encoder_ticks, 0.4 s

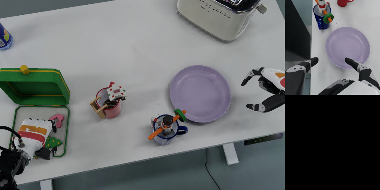R joints 84 -78 -25 94 -44 3 10, 403 -322 182, 7 67 -74, 100 -5 4, 53, tips -7 94 205, -9 170 211, -16 119 145, -37 124 145, -55 128 144. L joints -36 48 -25 -96 103 -5 21, 409 236 41, -3 -20 -98, 98 -19 0, 47, tips -16 111 186, -12 185 187, 1 134 131, 21 141 129, 39 150 128. Camera 148 9 948, 37 -7 -93, -18 -98 0
3008,1159,1760,3114,1548,2084,2166,53,-7,94,205,-9,170,211,-16,119,145,-37,124,145,-55,128,144,1642,2594,1766,961,3223,1987,2283,47,-16,111,186,-12,185,187,1,134,131,21,141,129,39,150,128

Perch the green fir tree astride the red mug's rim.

3008,1159,1760,3113,1548,2085,2168,60,-7,94,205,-9,169,211,-16,119,145,-37,124,145,-55,128,144,1649,2576,1777,980,3240,2000,2286,40,-16,113,185,-12,183,187,1,134,131,21,141,129,39,150,128
